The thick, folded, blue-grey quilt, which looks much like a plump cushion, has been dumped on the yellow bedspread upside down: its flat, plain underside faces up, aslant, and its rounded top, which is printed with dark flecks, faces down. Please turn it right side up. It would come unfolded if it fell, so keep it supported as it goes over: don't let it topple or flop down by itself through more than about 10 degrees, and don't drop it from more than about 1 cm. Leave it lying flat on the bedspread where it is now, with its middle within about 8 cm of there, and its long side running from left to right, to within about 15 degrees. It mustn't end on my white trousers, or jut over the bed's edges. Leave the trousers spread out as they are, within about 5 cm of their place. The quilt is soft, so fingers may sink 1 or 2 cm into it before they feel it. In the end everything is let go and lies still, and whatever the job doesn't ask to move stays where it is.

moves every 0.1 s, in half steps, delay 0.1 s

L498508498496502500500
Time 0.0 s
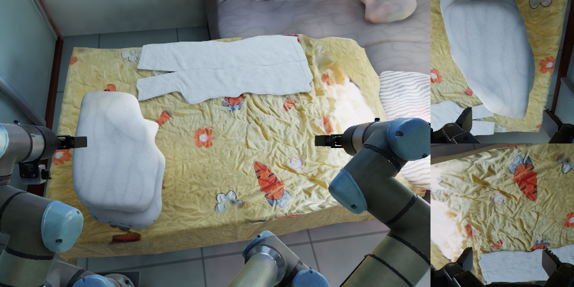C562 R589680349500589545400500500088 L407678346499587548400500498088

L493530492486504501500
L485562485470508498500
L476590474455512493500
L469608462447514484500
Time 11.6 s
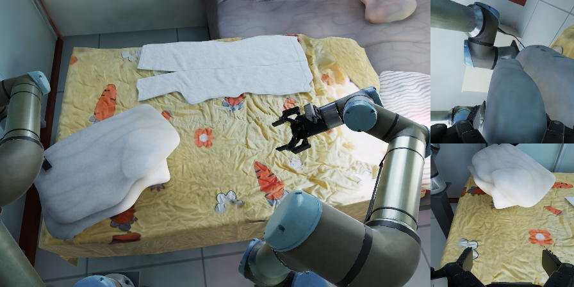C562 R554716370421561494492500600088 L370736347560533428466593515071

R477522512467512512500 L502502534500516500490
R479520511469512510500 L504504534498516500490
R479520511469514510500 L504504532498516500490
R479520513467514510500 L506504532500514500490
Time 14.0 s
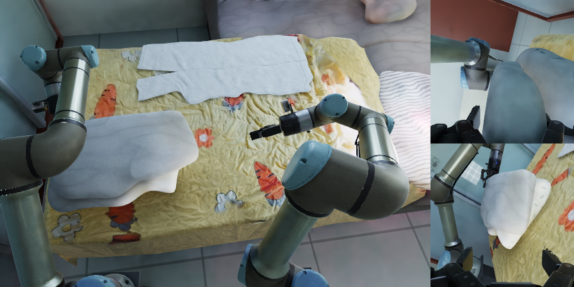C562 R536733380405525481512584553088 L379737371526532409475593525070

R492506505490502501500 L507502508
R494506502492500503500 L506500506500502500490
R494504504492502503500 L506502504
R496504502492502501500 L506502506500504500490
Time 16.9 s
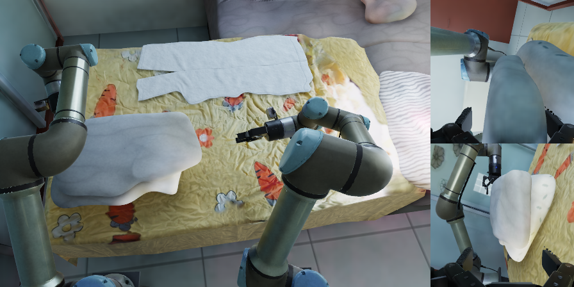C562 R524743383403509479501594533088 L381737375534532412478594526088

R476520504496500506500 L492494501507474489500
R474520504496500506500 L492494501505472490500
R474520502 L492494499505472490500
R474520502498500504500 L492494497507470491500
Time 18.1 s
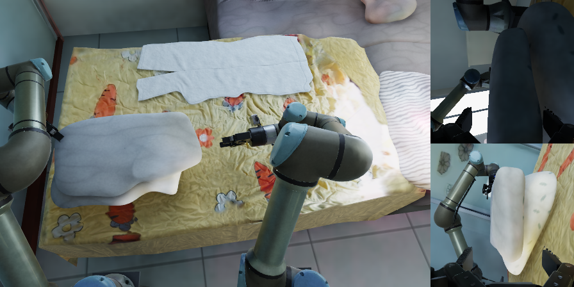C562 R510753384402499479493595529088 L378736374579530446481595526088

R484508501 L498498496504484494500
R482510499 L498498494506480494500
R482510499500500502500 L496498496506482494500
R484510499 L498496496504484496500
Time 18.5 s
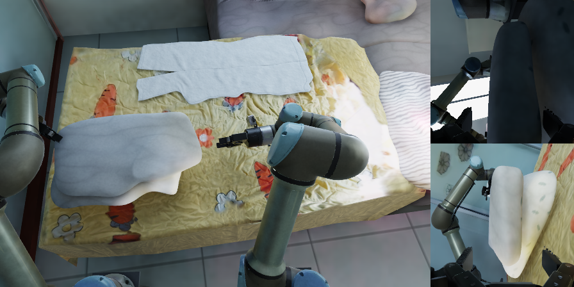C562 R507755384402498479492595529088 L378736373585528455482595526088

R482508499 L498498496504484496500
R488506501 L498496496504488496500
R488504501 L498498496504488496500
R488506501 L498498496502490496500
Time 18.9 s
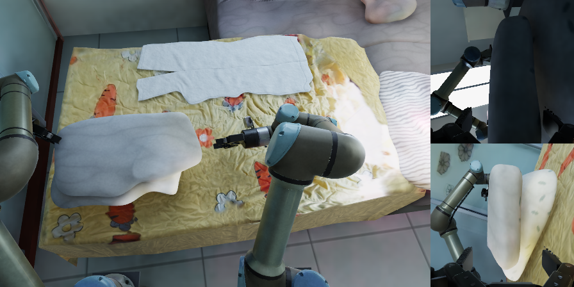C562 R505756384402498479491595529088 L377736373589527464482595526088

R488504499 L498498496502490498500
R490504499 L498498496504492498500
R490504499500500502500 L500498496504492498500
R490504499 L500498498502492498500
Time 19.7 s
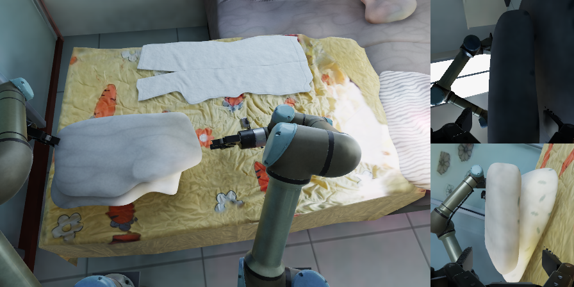C562 R501757384402497479491595529088 L377736372593524474483595526088

R494500498
R494500498 L500496498502496498500
R494500498 L498498498
R494500498 L498498498502494500500
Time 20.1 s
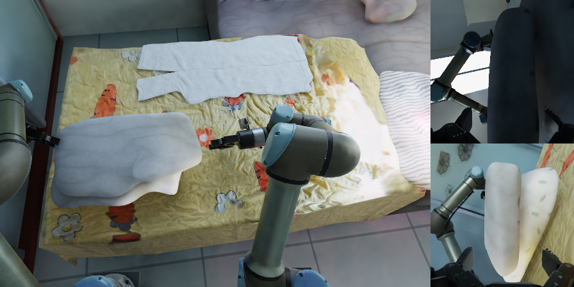C562 R500757383402497479491595529088 L377736372594523476483595526088

R494500498
R494500498 L500498498502494498500
R496500498
L500500496502490496500
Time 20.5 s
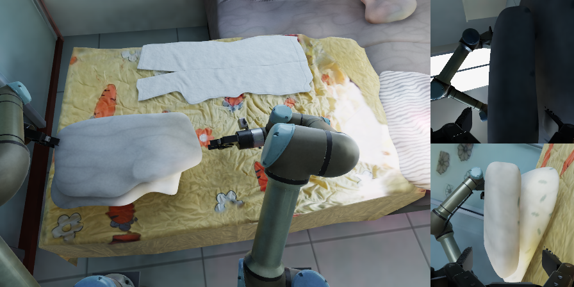C562 R499757383402497479491595529088 L377736372595523479483595527088

L500500496502486496500
L500500496502486496500
L500498498502492498500
hold
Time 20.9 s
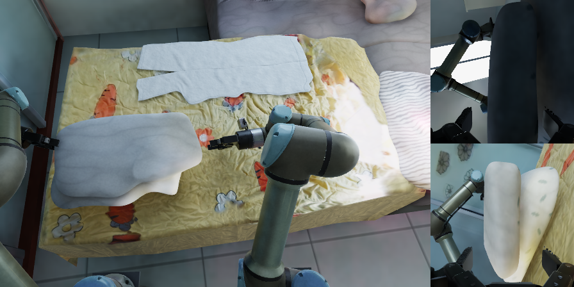C562 R499757383402497479490595529088 L377737371597521486483595527088

hold
hold
hold
hold
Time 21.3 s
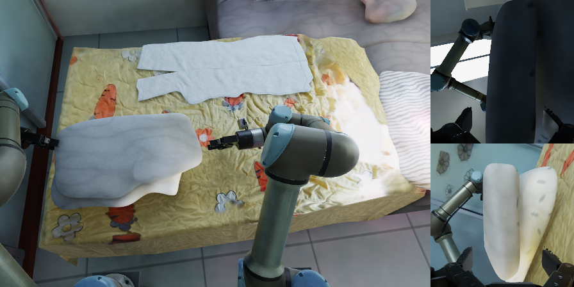C562 R499757383402497479490595529088 L377736371597521487483595527088

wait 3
R488498499 L502502500
R476498496 L506502500
R468496494 L508502499
R469496492498498502500 L508502499
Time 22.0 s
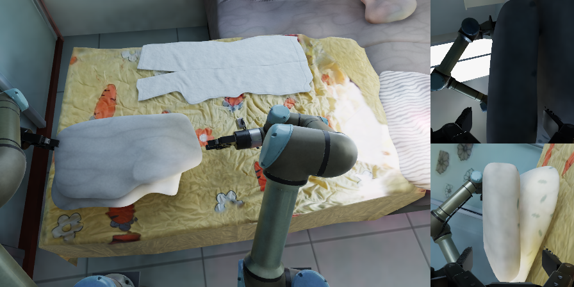C562 R496757383402497479491595529088 L377737371597521487483595527088

R470496494 L508502499
R470496494 L508502499
R470498496 L510502501
R474498496 L508502501
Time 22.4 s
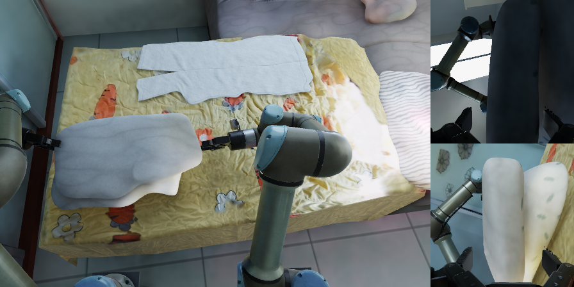C562 R490756381403496478489595529088 L379737371597521487483595527088

R482498495 L506502502
R484498497500500502500 L504500500
R482496497 L506500500
R480498497 L506502500
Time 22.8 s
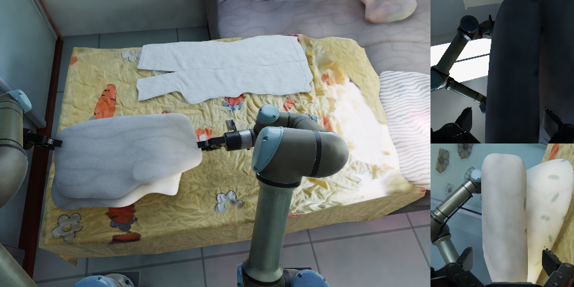C562 R487755381403495478489595529088 L379737371597521487483595527088

R482500497 L506502500
R484500497 L506502500
R484498497 L506500500
R486498499 L504500502
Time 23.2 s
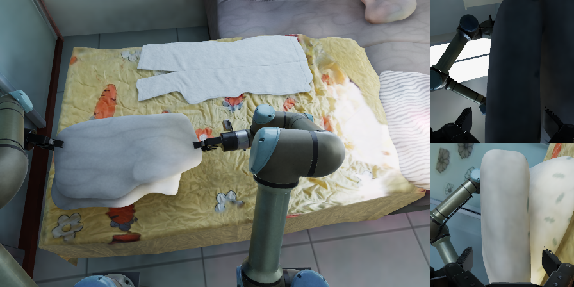C562 R483755380403495478489595529088 L380737371597521487483595527088

R490498499 L502500502
R492498501500500502500 L502502500
R492500499 L504502500
R492500499 L504502500
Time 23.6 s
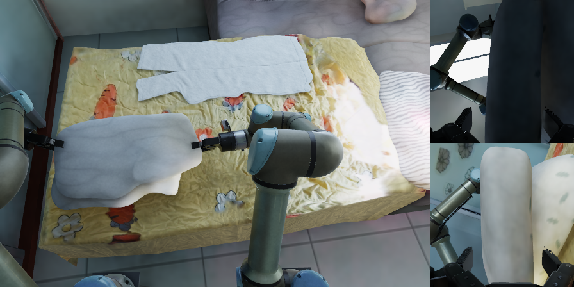C562 R481755379403494478488595529088 L381737371597521487483595527088

R492502499
R494502498 L502500500
R492502499
R494502500 L502500500
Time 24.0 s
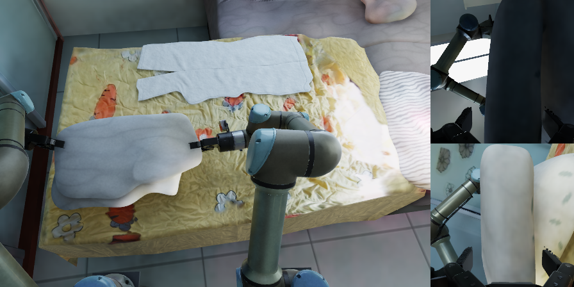C562 R480754379403494478488595529088 L381738371597521487483595527088

R494500500 L502500502
hold
R498502500500500500460 L502500500502500500460
R500502500500500500460 L500500500502500500460
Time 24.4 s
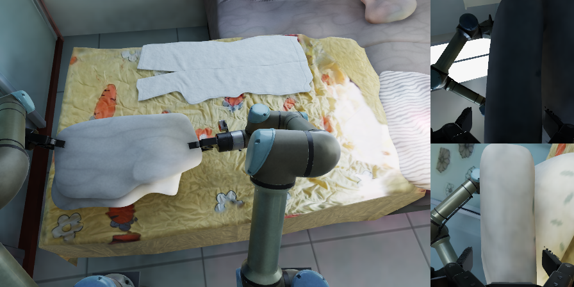C562 R479754379403494478488595529087 L381738371597521487483595527088

R500500500500500500460 L500498500502500500460
R500498500500500500460 L500498500500500500460
R500492500500500500460 L500492500500500500460
R498486500500500500460 L502486500500500500460
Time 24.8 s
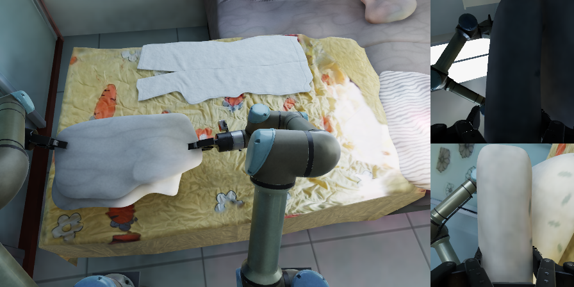C562 R479754379403494478488595529058 L381737371597521487483595528071

R498486500500500500460 L502486500500500500460
R498492500500500500460 L502492500500500500460
hold
hold
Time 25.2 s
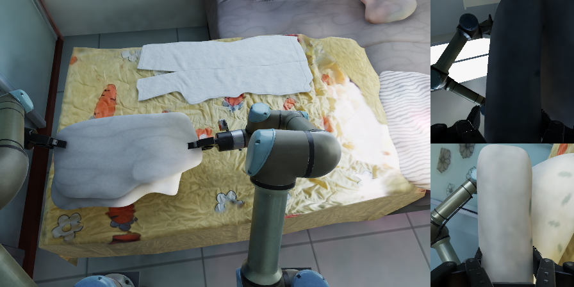C562 R479753379403494478488595529057 L381736371597521487483595528070

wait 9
R500486500502500502490 L502486500
R500476498504500502490 L502474498504500500490
R500468498506500502490 L502464498506500500490
R500468498506500502490 L504464496506502502490
R500472494510500501490 L504466494510502503490
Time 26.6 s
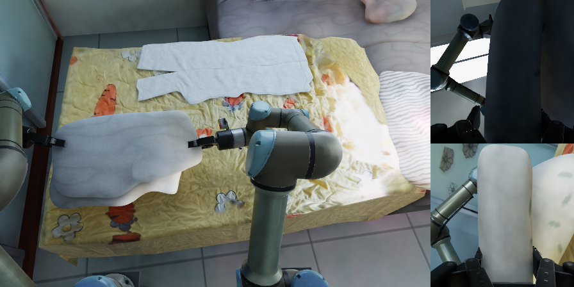C562 R479749379403494478487594532057 L381732370597522488483594530070

R500476494514500503490 L505466490514502503490
R501476492518502505490 L505468490518502503490
R501478492516502505490 L505468490518502503490
R501478492518502505490 L505470488518502505490
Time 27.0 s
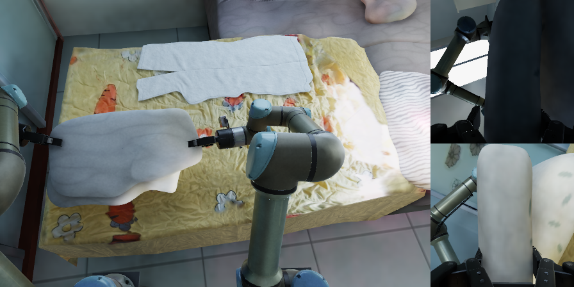C562 R479745378403494478485591540057 L382726369596525488481590538070

R501480492520502505490 L507472485520502505490
R501482492522502504490 L507472485522502506490
R503482492522504504490 L507474485522502506490
R501482492522502506490 L507474485522502506490
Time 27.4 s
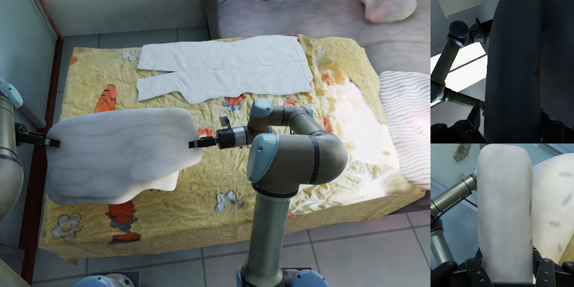C562 R480742376403494478483584551057 L383721366595530491479584550070

R501482492524504506490 L507474483522502504490
R501482492524502506490 L507472483524502504490
R503482492524502506490 L507474483524502504490
R504484494526502506490 L509474481526504506490
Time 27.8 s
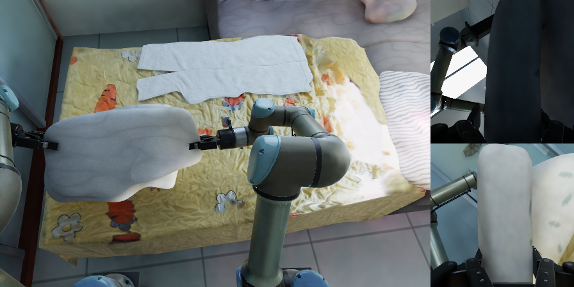C562 R480739375402493479481575564057 L384716363594534494477575562070

R504482494528502506490 L509476481528504506490
R502484494528504506490 L509476479529504508490
R502484494529504508490 L507476479528502506490
R502484494531504508490 L509478479531502508490
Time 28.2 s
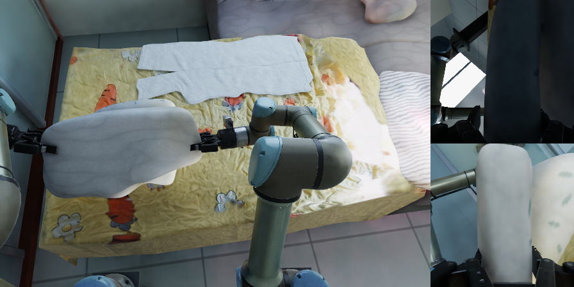C562 R480736374402492480479561576057 L385712360592539498475561575069

R504486496535502508490 L509480479535502508490
R504488498537502508490 L510482477537504510490
R504488498539504509490 L510482475539504507490
R504490500541504509490 L510486475541504509490
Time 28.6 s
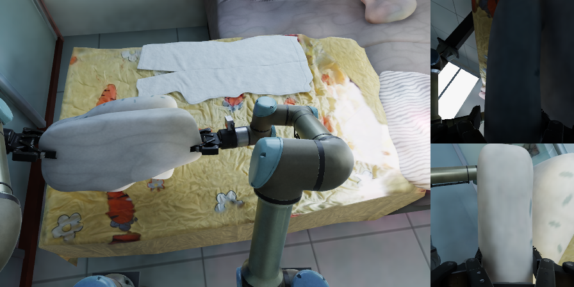C562 R481734373402492480478542588057 L387709356590543506474542587069

R502490502543504511490 L510488475543504509490
R502496504545504511490 L510494475545504511490
R502496504545504511490 L510498477545504509490
R502502504543504509490 L510506477543504509490
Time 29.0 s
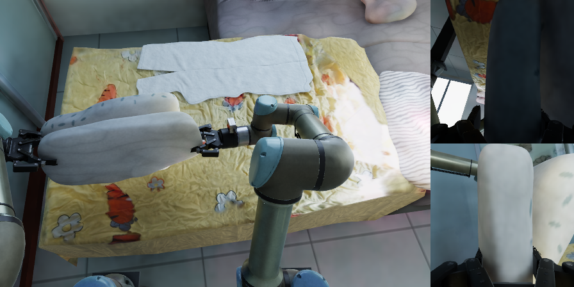C562 R481733374402491480479515597056 L388707351587546516475515596069

R501504508543504509490 L509508481543504509490
R501508510543502511490 L509512481543502511490
R501510512545502511490 L509516483545502511490
R501512512543502511490 L507520485545502511490
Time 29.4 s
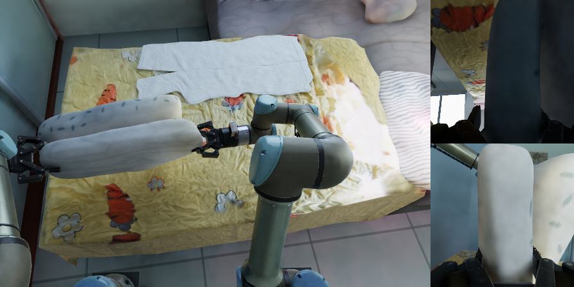C562 R482734375403490480481487597056 L390709347585546527477487596069

R499514512543504511490 L505524488545504511490
R499516512541502511490 L505526490541504509490
R499516512539502509490 L505528492539504509490
R499516514537502508490 L504528494537502508490
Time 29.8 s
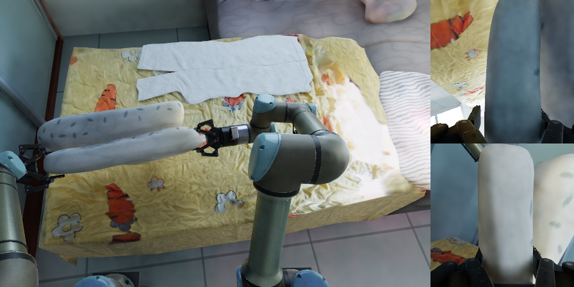C562 R482737378403489479485460590056 L391713345582543537481460590069

R499516514535502508490 L504528496535502510490
R499516514533502508490 L502528498533502508490
R499518512531502508490 L502530498531502508490
R499516512529502508490 L502532498531502508490
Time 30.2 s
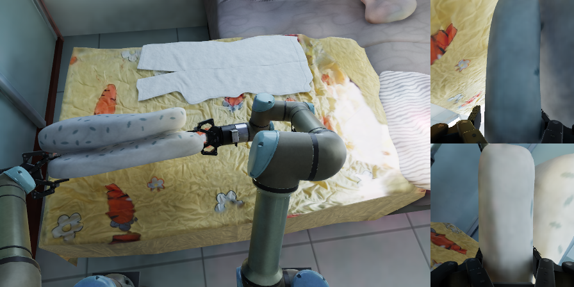C562 R482740380403489478489440580056 L391719344581539545485441579069

R499518512529500508490 L502532500531502508490
R497516514528500506490 L500530502528502506490
R497518512528500506490 L500532502526502506490
R497516512528498504490 L500530504526502506490
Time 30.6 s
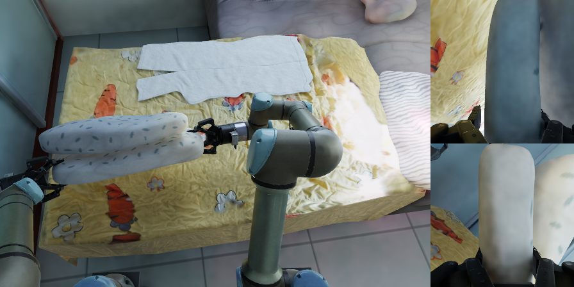C562 R481743383403489477492426567056 L392725344580534550489426567068

R499518512528498502490 L500530504526502506490
R499516512526496500490 L498530506526502506490
R499518510526496498490 L498530506524502506490
R497516510528494498490 L498530506524502506490
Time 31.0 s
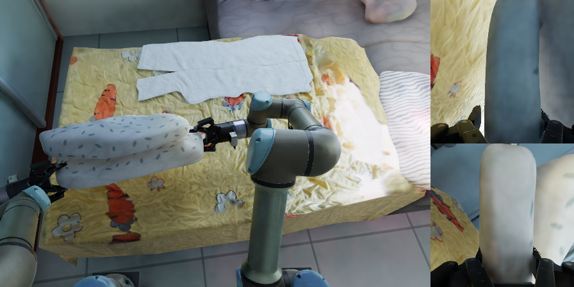C562 R481746385404492474492416553056 L392730345579528554493416554068

R497518510528496496490 L498530506524502506490
R497514510528496496490 L498530506524502506490
R499514510526496494490 L497528508525502508490
R498514506526496492490 L497528510523504508490
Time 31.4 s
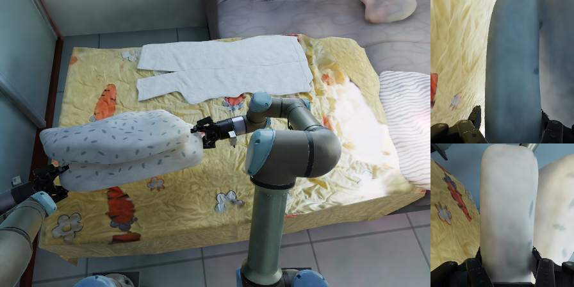C562 R481750388404499471489408537056 L391736346579523557497409541068

R498514506526498492490 L495528510523504510490
R498514504526500492490 L495530510521506511490
R498514504526500492490 L495530512519506513490
R500514502523500490490 L495530512517506513490
